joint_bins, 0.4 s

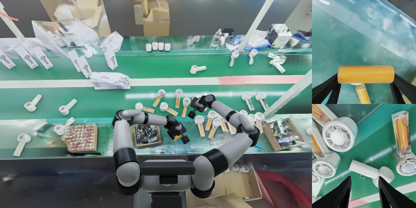R joints -72 54 -79 -88 -32 -17 -58, 483 -260 139, 20 -16 -97, 60 80 -1, 39. L joints -74 9 -97 -95 0 19 -56, 307 -105 66, -11 -6 -99, -53 85 1, 68. Camera -100 47 1196, 51 -1 -86, -1 -100 1

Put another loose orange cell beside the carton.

128 128 128 128 128 128 128 114 139 122 123 140 122 126 133 75
